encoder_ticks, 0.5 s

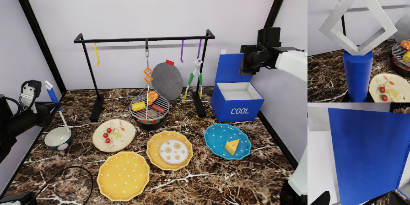R joints 1 105 97 -22 1 89, 552 -404 279, 86 -2 -51, -51 -1 -86, 78. L joints 10 45 32 -2 30 8, 309 367 250, 91 -35 -24, -36 -93 0, 18. Camera -173 13 659, 76 -1 -65, -2 -100 -2
2060,3244,3152,1796,2061,3061,78,2165,2562,2406,2029,2386,2141,18

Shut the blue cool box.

2054,3244,3157,1842,2033,3065,79,2165,2562,2406,2029,2386,2141,11
